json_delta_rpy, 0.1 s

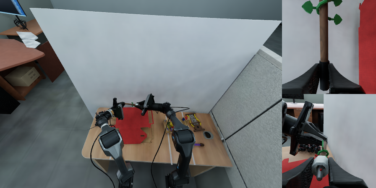R 423 129 230, 25 93 -28, 97 -25 6, 22. L 447 249 197, 84 -46 -28, -38 -16 -91, 15. Camera -120 79 924, 69 3 -72, 8 -100 3

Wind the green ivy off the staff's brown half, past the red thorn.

{"right": {"position": {"x": -0.8, "y": -0.3, "z": -1.8}, "rotation": {"roll": -0.1, "pitch": 0.1, "yaw": 0.1}, "grip": 0.36}, "left": {"position": {"x": 0.5, "y": -1.3, "z": 1.1}, "rotation": {"roll": -0.2, "pitch": -0.1, "yaw": 0.0}, "grip": 0.00}}
